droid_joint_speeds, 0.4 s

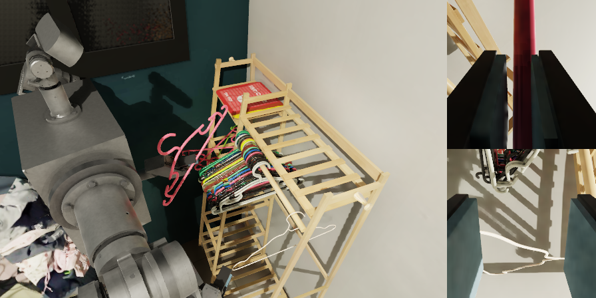R joints 85 -47 9 78 -123 -74 -121, 219 -295 145, 86 50 6, -8 1 100, 30. L joints -55 -109 134 -95 39 -36 -60, 302 28 312, 68 -58 45, -64 -16 76, 7. Camera 20 -580 955, 41 62 -67, 83 -55 0

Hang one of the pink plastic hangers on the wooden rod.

[0.18, -0.23, -0.14, -0.16, -0.15, -0.07, -0.10, 0.64, -0.02, 0.00, -0.01, 0.03, -0.01, -0.03, 0.01, 1.00]
